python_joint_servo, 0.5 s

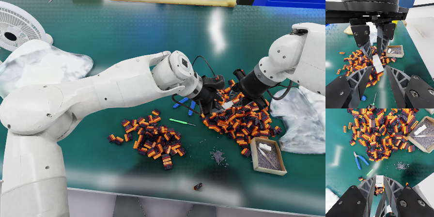R joints -121 72 100 -83 -114 27 -58, 477 -184 242, 10 24 -97, -84 -51 -21, 17. L joints -13 -66 9 -86 -76 32 -29, 465 -142 241, 12 -74 -66, -99 -7 -10, 34. Camera 98 28 724, 56 6 -82, 10 -100 0
right.servo_j([-2.120, 1.264, 1.742, -1.443, -1.984, 0.472, -1.006])
right.gripper.move(0.017)
left.servo_j([-0.232, -1.147, 0.164, -1.498, -1.330, 0.559, -0.511])
left.gripper.move(0.034)

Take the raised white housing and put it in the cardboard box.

right.servo_j([-2.122, 1.260, 1.738, -1.443, -1.984, 0.472, -1.006])
right.gripper.move(0.000)
left.servo_j([-0.275, -1.074, 0.159, -1.546, -1.329, 0.575, -0.556])
